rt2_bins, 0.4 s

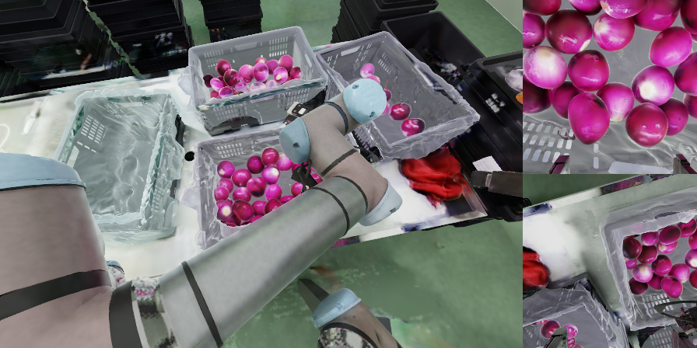R 374 -365 558, 47 3 -88, 1 100 4, 88. L 592 -107 281, 27 22 -94, -45 89 8, 88. Camera 256 -14 835, 36 5 -93, 7 -100 -3

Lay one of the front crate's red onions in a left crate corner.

0 128 128 128 128 128 128 0 134 129 111 128 128 128 0
